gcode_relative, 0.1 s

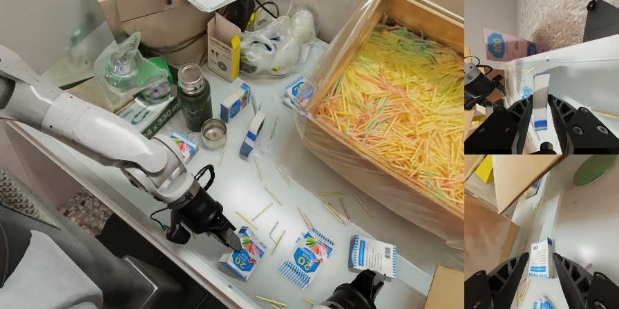R 288 -410 75, 75 -36 -55, -65 -25 -72, 43. L 193 -146 45, -7 -79 -61, -2 61 -79, 23. Camera 102 -204 776, 32 23 -92, 58 -82 0

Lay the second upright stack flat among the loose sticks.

T1 G91 G1 X0.0 Y0.0 Z0.0 A0.0 B0.0 C0.0 S43.8
T2 G91 G1 X-0.6 Y0.2 Z0.6 A0.0 B0.0 C0.0 S0.0
